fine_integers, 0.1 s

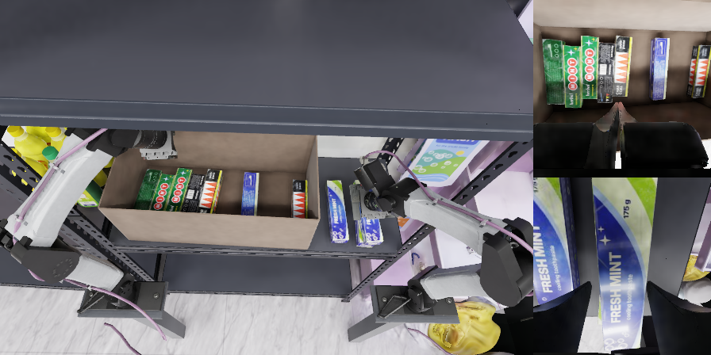R 238 -287 59, 45 -4 -89, 6 -99 8, 67. L 273 242 300, 58 -15 -80, -4 -99 16, 0. Camera -199 16 948, 53 0 -85, 1 -100 1
23809,-28675,5938,29936,1246,7135,6665,27319,24248,30009,28324,224,9079,0

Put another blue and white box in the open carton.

23542,-28996,4175,30050,1166,6581,6704,27318,24247,30013,28314,227,9097,28
